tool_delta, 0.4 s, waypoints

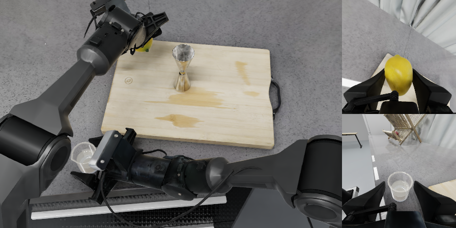R -170 677 314, -87 36 33, 36 1 93, 73. L -75 623 601, 5 76 65, 89 -33 32, 59. Camera 711, 0 85 53, 100 0 0

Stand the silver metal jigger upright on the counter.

R497501482500500500501 L498502500500500500488
